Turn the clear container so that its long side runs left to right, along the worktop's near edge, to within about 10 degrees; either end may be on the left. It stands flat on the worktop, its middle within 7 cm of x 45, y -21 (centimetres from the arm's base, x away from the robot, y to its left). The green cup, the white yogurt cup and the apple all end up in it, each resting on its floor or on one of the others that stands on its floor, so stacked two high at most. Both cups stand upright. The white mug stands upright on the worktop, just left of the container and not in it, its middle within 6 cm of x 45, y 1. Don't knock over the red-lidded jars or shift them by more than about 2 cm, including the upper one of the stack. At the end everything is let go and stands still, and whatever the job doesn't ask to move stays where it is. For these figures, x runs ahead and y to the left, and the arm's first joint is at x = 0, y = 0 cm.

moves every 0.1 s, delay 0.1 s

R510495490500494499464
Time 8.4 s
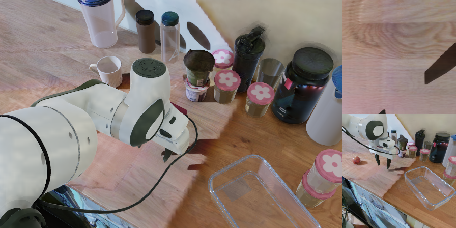C553 R482704368498600500586502449080e436584272

R520491480499488499464
R526487472499487499477
R524487474500487499495
R523489476500486498500
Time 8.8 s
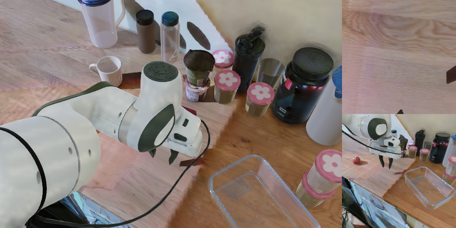C553 R490700361499600499593501463045e435584268

R524489475499486498500
R524488475499487498500
R523488475500486498500
R523488475500486498500
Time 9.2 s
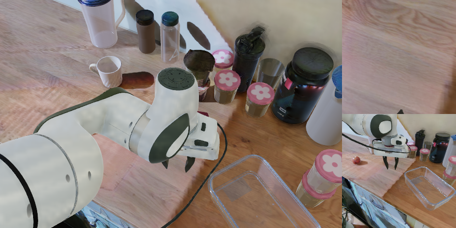C553 R500696351502600499599498484045e433585263

R523489474500487499500
R523488476500487499500
R524488475500486499500
R524488475500486498500
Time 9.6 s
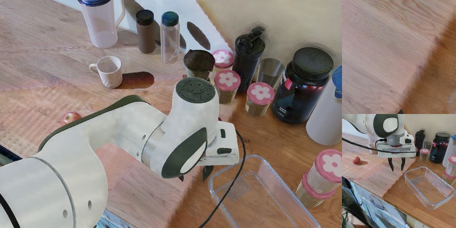C553 R510691341505600500600495504045e432586257

R523488475500487498500
R523488476501487498500
R523488476501486499500
R523489477500487499500
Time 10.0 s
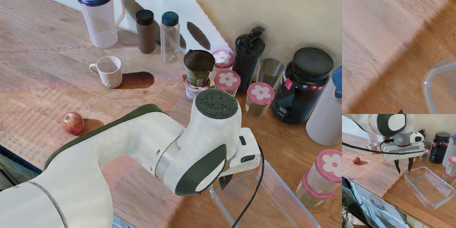C553 R520686332507600502597492524045e431587253

R519490480500489499500
R514492485500492499500
R510494487501493499500
R509495489500494499500
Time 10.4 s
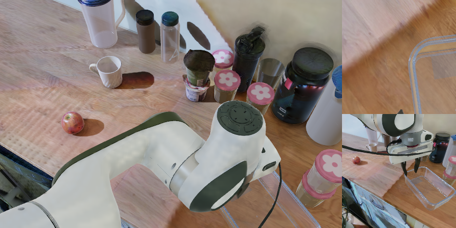C553 R528683324508600503592491539045e431587250

R508495491500495500500
R507496493500496500500
R506497494
R505498495500497500500
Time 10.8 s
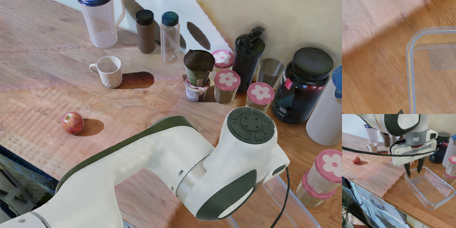C553 R531681321509600504589490545045e431587249

R505498495500497500500
R504498497
R503498497500498500500
R503498497
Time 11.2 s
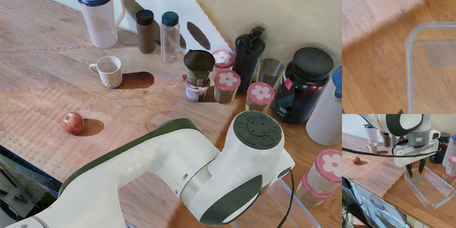C553 R533680320509599505587490547045e431588249

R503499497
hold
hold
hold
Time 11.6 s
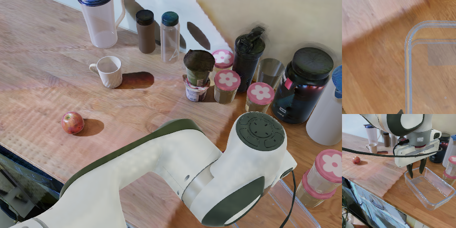C553 R533680319509599505587490548045e432588249

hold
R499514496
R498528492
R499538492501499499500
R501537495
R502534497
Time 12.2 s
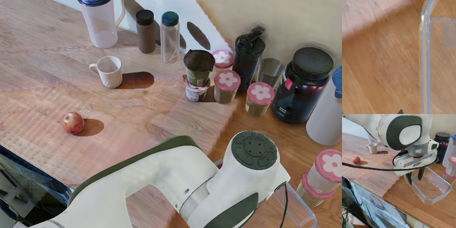C553 R533691316509599505587490549045e433587250

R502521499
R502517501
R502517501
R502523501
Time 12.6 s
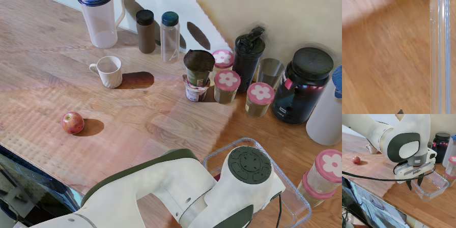C553 R533700316509599505587490549045e437586253

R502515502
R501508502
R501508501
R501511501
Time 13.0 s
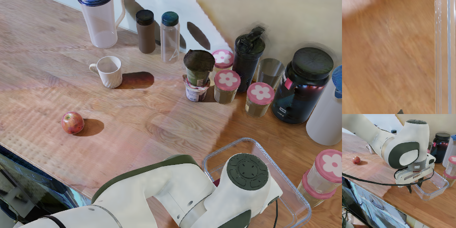C553 R534706316509599505586490549045e440586257

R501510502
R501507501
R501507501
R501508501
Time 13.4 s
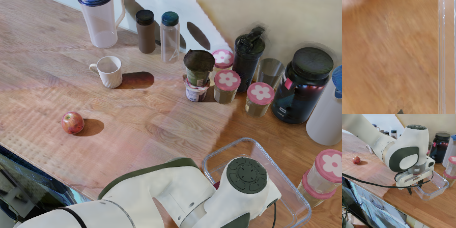C553 R534710316509599505586490549045e442585259

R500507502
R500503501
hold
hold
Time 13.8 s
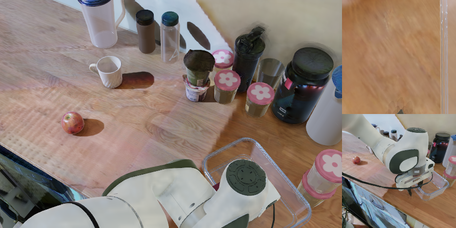C553 R534712316509599505586489549045e444585261

hold
R497500512
R495500521
R494500525
R499501512
R500500508
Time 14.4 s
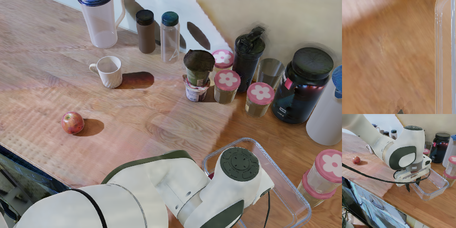C553 R532712324509599505586489549045e445585263

R498500509
R497500512
R498501510
R500500507
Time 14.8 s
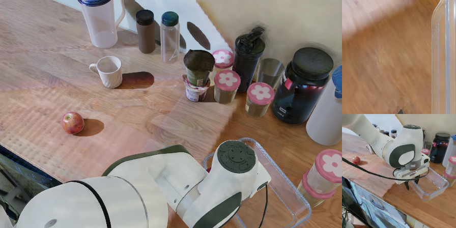C553 R532712327509599506586489549045e445585264

R499500508
R498500508
R498501508
R499501504
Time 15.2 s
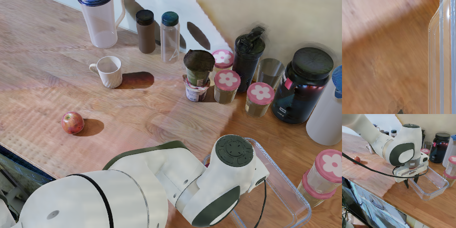C553 R531712330509599506586489549045e446585266

R500501502
hold
hold
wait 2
R501500500500501500460
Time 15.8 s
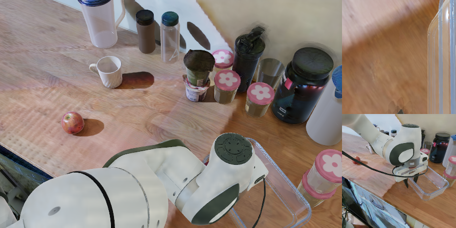C553 R531712331509599506586489549045e446585266

R501500500500501500460
R500500500500500500470
R500500500500500500489
R500500500500500500491
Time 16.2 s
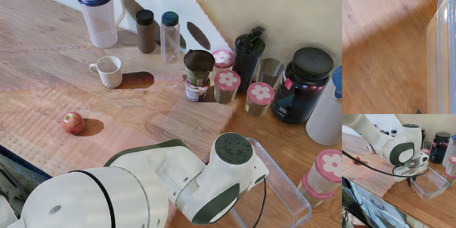C553 R531712331509599505587489549009e446585266

R500500500500500500491
R500500500500500500491
R490490495
R481480490
R484481491
R496491495
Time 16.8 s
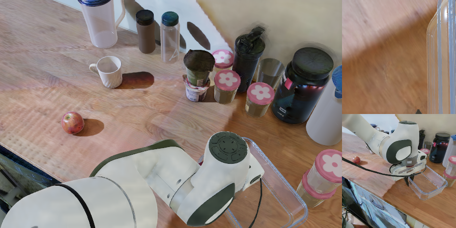C553 R526708329509599506587489549009e442585262

R503503501
R502501502
R501497502
R500497500
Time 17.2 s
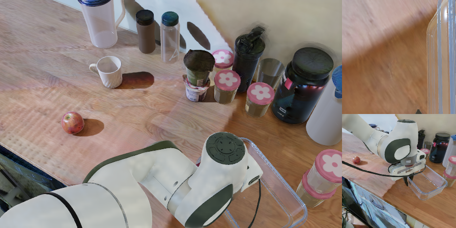C553 R526707328509599505587489549009e441585259

hold
hold
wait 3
R496499491500492500491
R493498484500486500491
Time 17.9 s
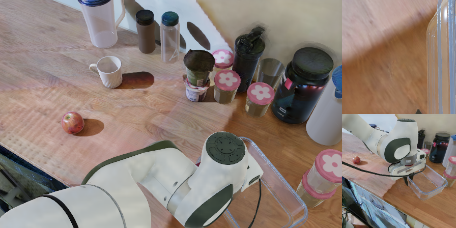C553 R526707328509599505586489551009e440585258

R493498484500488500491
R498498492500487500491
R501500498500482500491
R502501500500480501491
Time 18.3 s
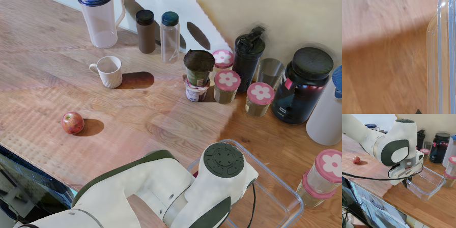C553 R524706323508599507573489568009e438586252

R503502501500481501491
R503505503500487500491
R503508502500494500491
R502509501500497500491
